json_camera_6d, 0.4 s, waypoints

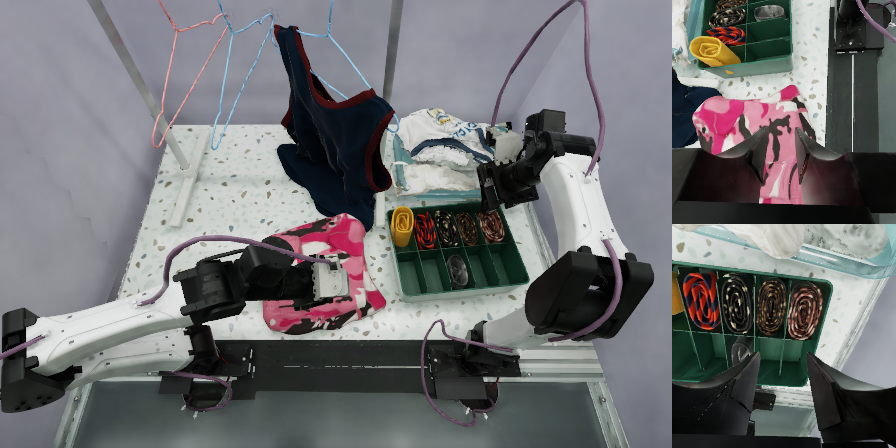R 368 -46 788, -5 14 99, 97 -22 8, 54. L -3 125 675, 85 10 52, 9 94 -32, 30. Camera 854, 0 -48 -87
{"right": {"position": [0.368, -0.046, 0.788], "rotation": [-0.234, -0.964, 0.128, 0.971, -0.225, 0.082], "gripper": 0.054}, "left": {"position": [-0.003, 0.125, 0.675], "rotation": [0.520, -0.321, -0.791, 0.090, 0.942, -0.323], "gripper": 0.030}}

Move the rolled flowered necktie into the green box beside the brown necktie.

{"right": {"position": [0.333, -0.027, 0.746], "rotation": [-0.128, -0.990, -0.058, 0.989, -0.132, 0.069], "gripper": 0.053}, "left": {"position": [-0.003, 0.125, 0.675], "rotation": [0.519, -0.322, -0.792, 0.091, 0.942, -0.323], "gripper": 0.030}}
